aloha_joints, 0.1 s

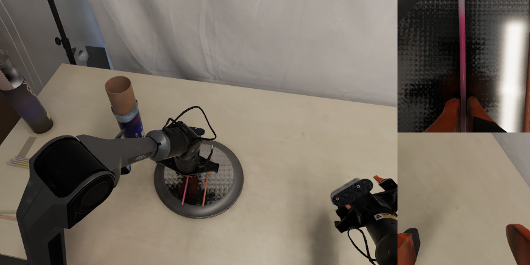R joints 0 78 -18 22 -17 -69, 317 -306 125, 81 -9 -58, 41 -62 67, 80. L joints -32 114 -68 6 41 -37, 342 115 31, 19 2 -98, 4 -100 -1, 3. Camera -24 16 725, 59 11 -80, 19 -98 0
[-0.565, 1.984, -1.188, 0.099, 0.718, -0.654, 0.03, 0.007, 1.360, -0.321, 0.389, -0.294, -1.212, 0.80]

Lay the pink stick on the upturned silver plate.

[-0.566, 1.984, -1.188, 0.102, 0.718, -0.655, 0.00, 0.007, 1.360, -0.321, 0.389, -0.294, -1.212, 0.80]
